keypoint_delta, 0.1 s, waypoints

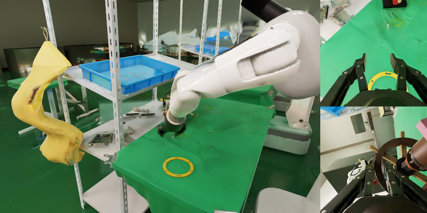R 94 317 1009, -56 20 -80, 28 96 4, 16. L 41 435 778, -7 71 70, 99 0 10, 54. Camera 551, 0 35 94, 100 0 0

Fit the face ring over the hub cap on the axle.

R502501499501513502492483501 L500499497504503499496510491
